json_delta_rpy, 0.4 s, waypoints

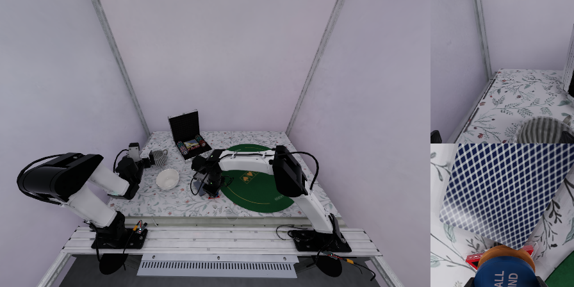R 195 23 31, 3 4 -100, 86 -51 1, 47. L 362 423 140, 97 24 -3, 24 -97 -9, 95. Camera -162 2 651, 77 2 -64, 1 -100 -1

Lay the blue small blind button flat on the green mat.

{"right": {"position": {"x": 8.8, "y": -6.6, "z": 35.4}, "rotation": {"roll": 0.9, "pitch": -0.4, "yaw": 0.0}, "grip": 0.38}, "left": {"position": {"x": 0.0, "y": 0.0, "z": 0.1}}}
